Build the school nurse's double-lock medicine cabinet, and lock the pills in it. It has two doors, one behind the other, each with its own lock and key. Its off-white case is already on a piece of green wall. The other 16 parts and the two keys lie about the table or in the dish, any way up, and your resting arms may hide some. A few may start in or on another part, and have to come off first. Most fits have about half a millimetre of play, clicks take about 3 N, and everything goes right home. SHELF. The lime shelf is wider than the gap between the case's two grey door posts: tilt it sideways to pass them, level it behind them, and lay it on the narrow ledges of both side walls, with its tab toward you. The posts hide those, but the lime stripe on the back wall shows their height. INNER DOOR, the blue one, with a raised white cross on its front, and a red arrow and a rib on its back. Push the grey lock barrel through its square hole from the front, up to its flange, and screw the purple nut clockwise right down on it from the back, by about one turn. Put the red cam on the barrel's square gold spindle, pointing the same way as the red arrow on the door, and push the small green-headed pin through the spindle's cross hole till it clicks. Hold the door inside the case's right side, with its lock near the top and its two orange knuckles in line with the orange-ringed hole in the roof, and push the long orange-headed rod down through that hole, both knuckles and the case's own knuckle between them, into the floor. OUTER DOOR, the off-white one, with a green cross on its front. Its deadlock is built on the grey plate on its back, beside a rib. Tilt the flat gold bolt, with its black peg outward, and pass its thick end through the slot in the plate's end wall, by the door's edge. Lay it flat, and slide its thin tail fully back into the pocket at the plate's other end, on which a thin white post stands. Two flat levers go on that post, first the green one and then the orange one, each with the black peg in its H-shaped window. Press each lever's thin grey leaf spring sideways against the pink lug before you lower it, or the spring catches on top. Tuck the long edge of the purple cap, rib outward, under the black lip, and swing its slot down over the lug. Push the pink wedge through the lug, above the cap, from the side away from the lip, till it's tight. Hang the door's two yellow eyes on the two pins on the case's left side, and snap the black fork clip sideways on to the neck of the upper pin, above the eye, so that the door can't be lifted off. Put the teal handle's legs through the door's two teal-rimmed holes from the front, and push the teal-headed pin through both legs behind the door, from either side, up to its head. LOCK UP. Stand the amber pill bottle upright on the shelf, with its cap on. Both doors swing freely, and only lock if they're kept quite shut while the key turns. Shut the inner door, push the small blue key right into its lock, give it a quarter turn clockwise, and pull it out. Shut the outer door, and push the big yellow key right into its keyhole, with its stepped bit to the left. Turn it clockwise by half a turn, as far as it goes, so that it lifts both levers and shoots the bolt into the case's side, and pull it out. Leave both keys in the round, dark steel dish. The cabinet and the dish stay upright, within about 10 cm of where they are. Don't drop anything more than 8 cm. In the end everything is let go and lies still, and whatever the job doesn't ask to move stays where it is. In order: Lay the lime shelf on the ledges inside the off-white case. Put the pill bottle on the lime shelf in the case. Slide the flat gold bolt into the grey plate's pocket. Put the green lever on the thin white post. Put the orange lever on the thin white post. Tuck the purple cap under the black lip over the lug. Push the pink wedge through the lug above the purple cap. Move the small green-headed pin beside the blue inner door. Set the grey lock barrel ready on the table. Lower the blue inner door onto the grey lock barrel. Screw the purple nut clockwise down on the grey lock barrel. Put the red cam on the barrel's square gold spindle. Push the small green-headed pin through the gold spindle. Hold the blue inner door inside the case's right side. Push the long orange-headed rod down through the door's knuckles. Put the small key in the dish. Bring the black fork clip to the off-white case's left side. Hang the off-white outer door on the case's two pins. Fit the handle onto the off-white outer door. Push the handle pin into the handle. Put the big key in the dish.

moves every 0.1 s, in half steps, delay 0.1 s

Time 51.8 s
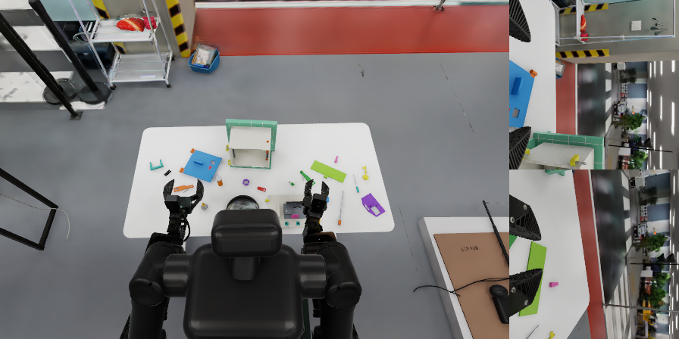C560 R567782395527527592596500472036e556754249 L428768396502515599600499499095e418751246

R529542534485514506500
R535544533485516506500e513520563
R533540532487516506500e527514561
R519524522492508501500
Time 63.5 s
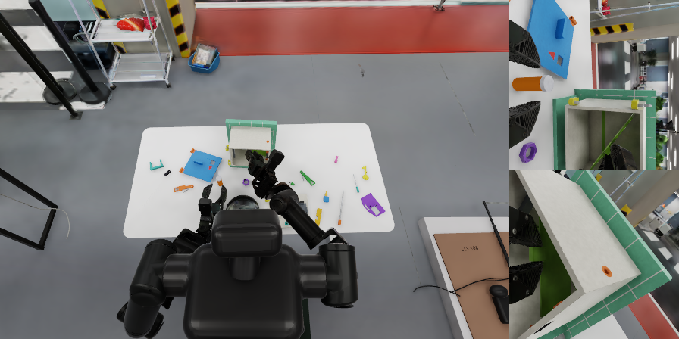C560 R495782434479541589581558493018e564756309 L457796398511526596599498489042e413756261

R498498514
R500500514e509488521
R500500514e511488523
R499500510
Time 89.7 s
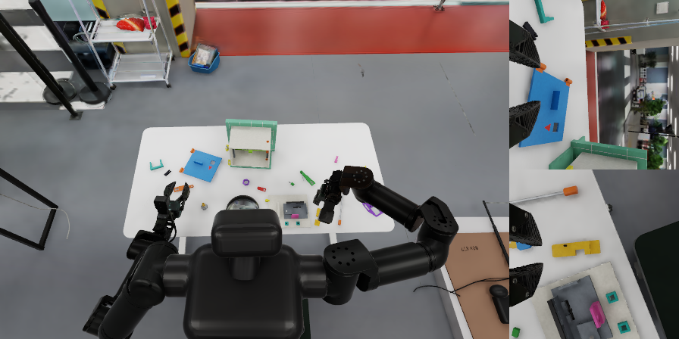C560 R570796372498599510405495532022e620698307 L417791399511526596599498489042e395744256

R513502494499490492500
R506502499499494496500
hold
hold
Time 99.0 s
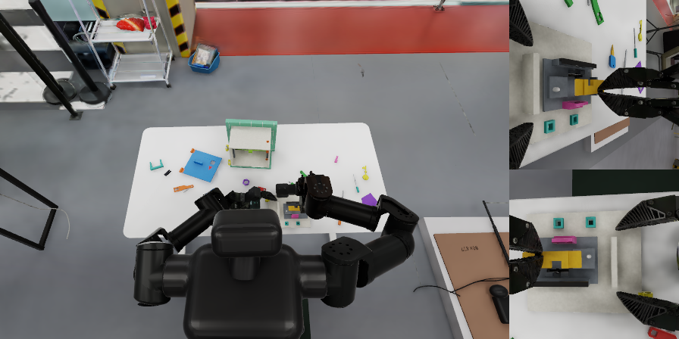C560 R549800369498600501498499600003e607719318 L529811372587550500501498400085e416755310

L500500500502500500460
L500500500500500500460
L500500500500500500460
L500500500500500500460
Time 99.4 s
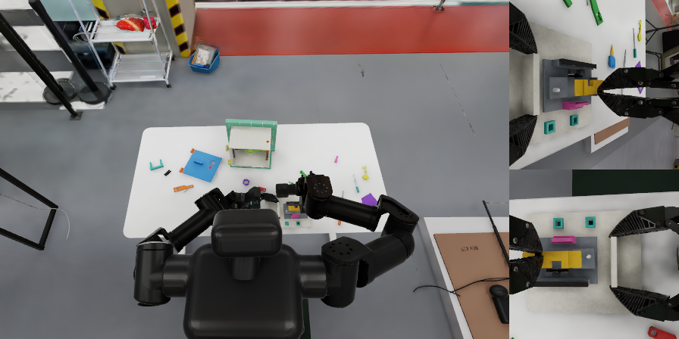C560 R549800369498600501498499600003e607719318 L529811372587550500501499400070e416755310

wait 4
R498510500
R498518500500502498498
R496520499
R496518499
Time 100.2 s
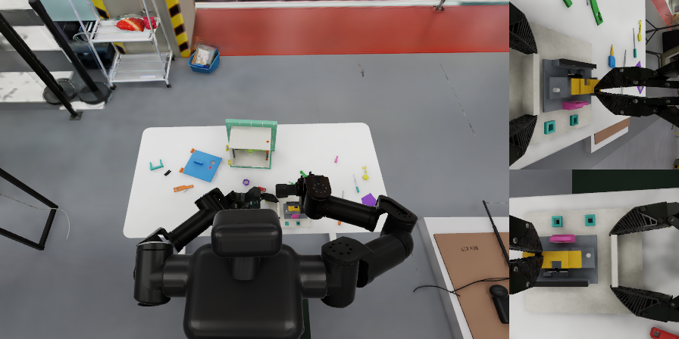C560 R549802370498600501498499600003e606720319 L529811372587550500500499400070e416755310

R498514498
R498514498
R498516498500500498498
R498516498
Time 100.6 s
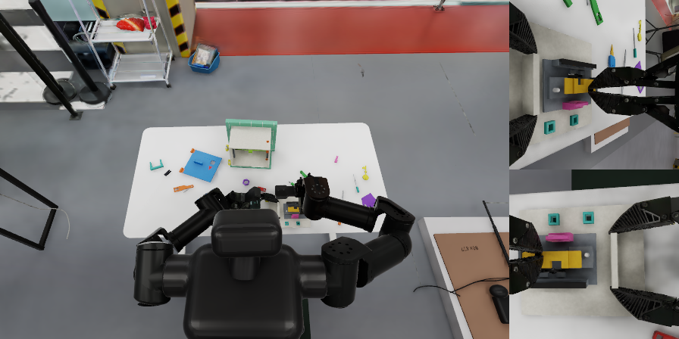C560 R549805370499600501499499600003e606721319 L529811372587550500500499400070e416755310

R498510498
R498504498
hold
hold
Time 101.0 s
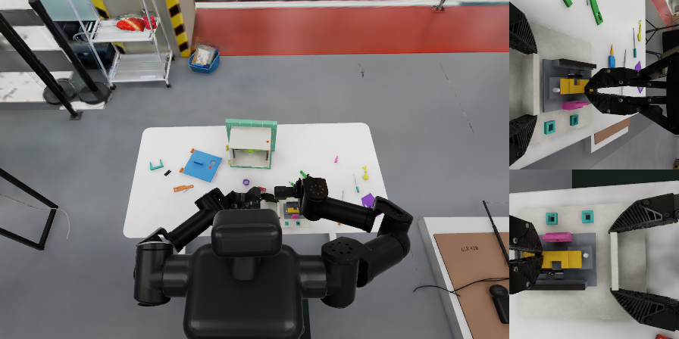C560 R549807369499600501499499600003e605722319 L529811372587550500500499400070e416755310

R504502499
R508504499
R514504498500500498498
R514502500499500496498
R508502499
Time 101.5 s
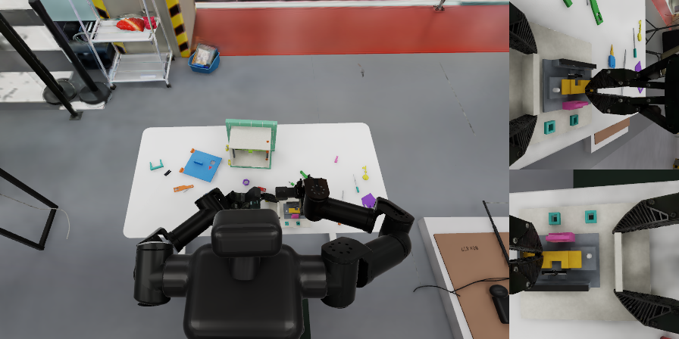C560 R550807369500600501499499600003e606722318 L529811372587550500500499400070e416755310

R504500499
hold
hold
R508500501
R514502500
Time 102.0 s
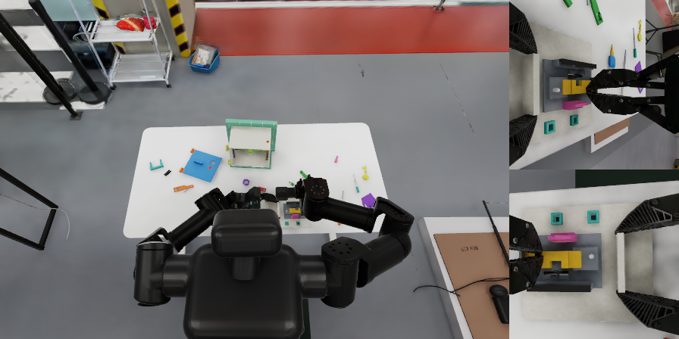C560 R551807369501600501498499600003e606722318 L529811372587550500500499400070e416755310

R512502500
R512502500
R514502500
R512502500
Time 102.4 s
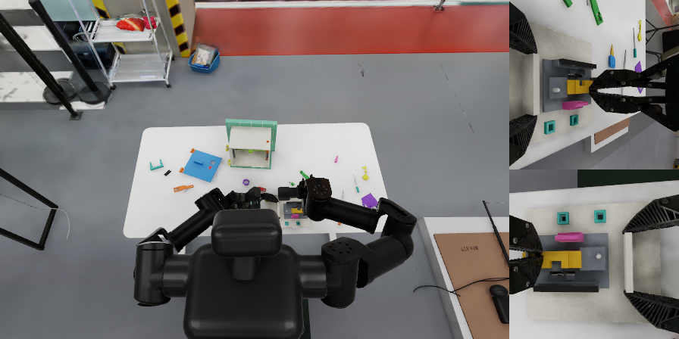C560 R554808369501600501498499600003e607721317 L529811372587550500501499400070e416755310

R506500499
hold
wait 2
R500500500501500494498
R500502500500500488498
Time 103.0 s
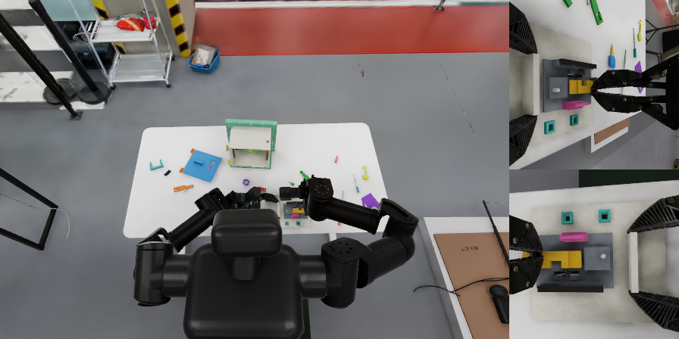C560 R555808369502600501498499600003e607721317 L529811372587550500500499400070e416755310

R498502500500500486498
R498502500498500486498
R498500500499498492498
hold
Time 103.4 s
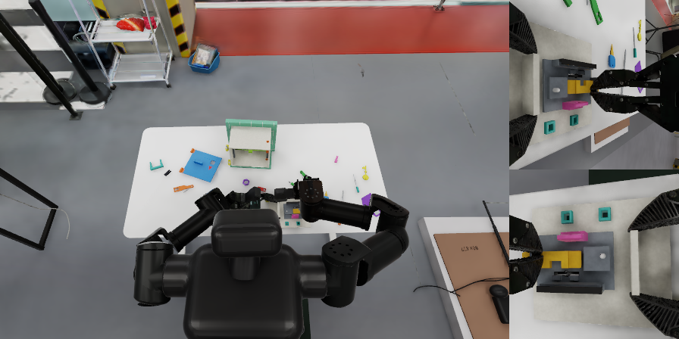C560 R555808369511599500499500600003e604721322 L529811372587550500500499400070e416755310

hold
hold
R496500501
R494500499
R492500499
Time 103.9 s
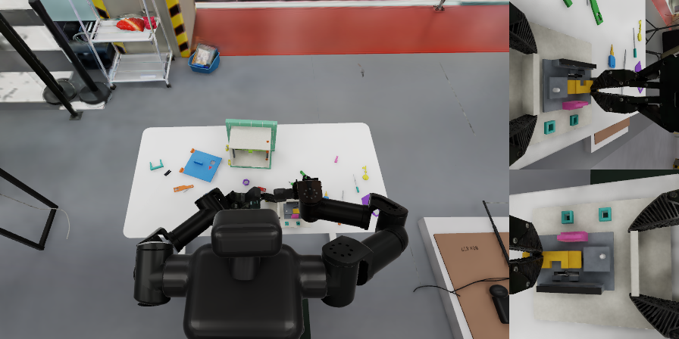C560 R555808369511599501498500600003e603721323 L529811372587550500500499400070e416755310

R488500500
R488500500
R490500499
R494500499
